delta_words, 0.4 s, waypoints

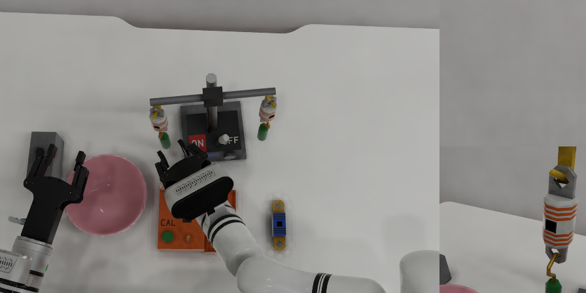R -81 951 295, -44 50 74, 86 0 51, 35. L -244 862 260, 25 0 97, 97 0 -25, 41. Camera 1057, 0 95 31, 100 0 0

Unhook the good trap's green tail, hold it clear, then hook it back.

R left 10 down 10 away 20 tipnear 4 tipright 2 open 2 L near 1 tipaway 0 open 1
